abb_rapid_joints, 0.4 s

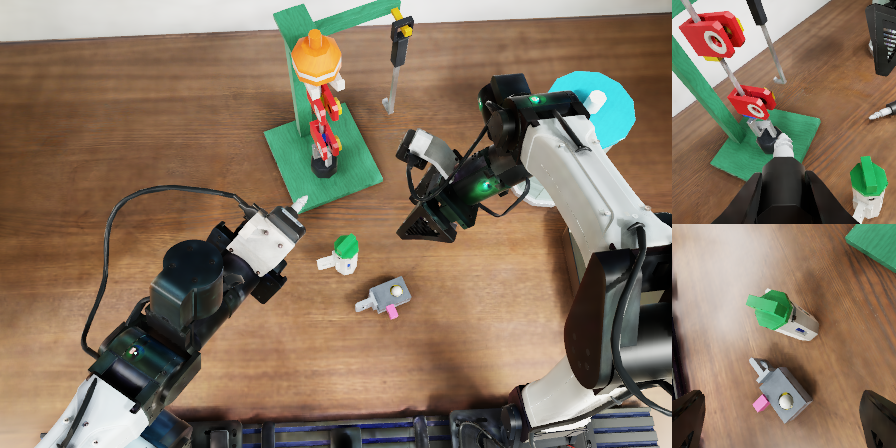R joints 5 99 76 -71 -43 -54, 290 -105 168, -11 68 -73, 83 -34 -45, 77. L joints -34 46 29 -5 1 19, 261 70 233, 77 -52 -38, -63 -73 -28, 22. Camera -1 5 890, 36 0 -93, -4 -100 -1
T_ROB_R: MoveAbsJ [4.9,99.3,76.0,-70.9,-43.1,-54.4], vmax, fine, tool0;
T_ROB_R: g_MoveTo 76.8;
T_ROB_L: MoveAbsJ [-33.9,45.9,29.2,-4.5,0.5,18.6], vmax, fine, tool0;
T_ROB_L: g_MoveTo 22.2;

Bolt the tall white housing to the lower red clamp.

T_ROB_R: MoveAbsJ [3.8,104.8,72.0,-66.3,-51.7,-80.5], vmax, fine, tool0;
T_ROB_R: g_MoveTo 76.6;
T_ROB_L: MoveAbsJ [-33.9,46.0,29.2,-4.5,0.5,18.6], vmax, fine, tool0;
T_ROB_L: g_MoveTo 0.0;
